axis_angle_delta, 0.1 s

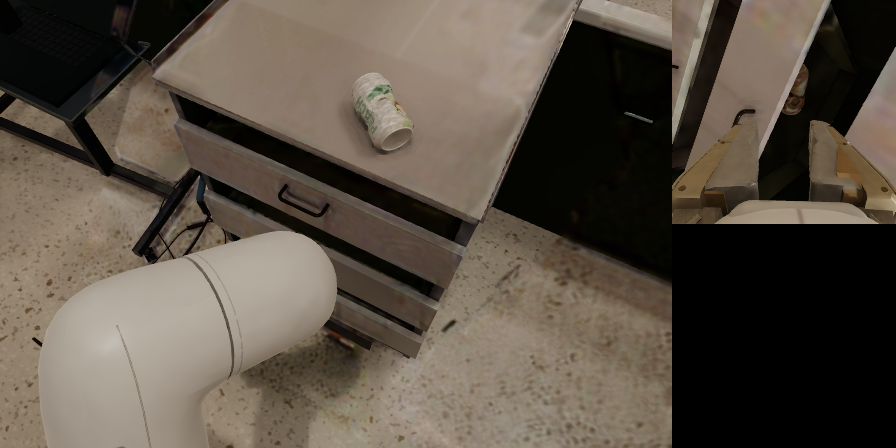R 594 108 481, 80 13 -58, 49 39 78, 40. Camera 279 -222 1330, 45 23 -86, 45 -89 0

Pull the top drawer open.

position: -0.1 -0.6 1.4; rotation: 0.89 -0.31 -0.34 1.7
